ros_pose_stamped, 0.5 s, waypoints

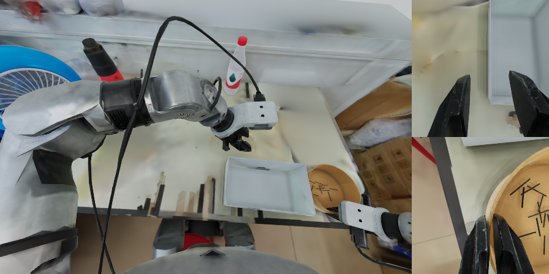R 88 -356 40, 22 29 -93, 95 -30 13, 4. L 250 -108 167, -8 -66 -75, -99 11 0, 33. Camera 101 12 473, 47 -5 -88, -3 -100 4
right_pose: {position: {x: 0.0879, y: -0.3559, z: 0.0396}, orientation: {x: -0.785, y: -0.591, z: -0.180, w: 0.051}}
right_gripper: {position: 0.0042}
left_pose: {position: {x: 0.2499, y: -0.1075, z: 0.1668}, orientation: {x: 0.622, y: -0.697, z: 0.238, w: 0.266}}
left_gripper: {position: 0.0331}

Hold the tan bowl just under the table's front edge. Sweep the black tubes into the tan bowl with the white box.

right_pose: {position: {x: 0.0847, y: -0.3565, z: 0.0302}, orientation: {x: -0.786, y: -0.591, z: -0.175, w: 0.055}}
right_gripper: {position: 0.0302}
left_pose: {position: {x: 0.2499, y: -0.1075, z: 0.1669}, orientation: {x: 0.622, y: -0.697, z: 0.238, w: 0.266}}
left_gripper: {position: 0.0341}
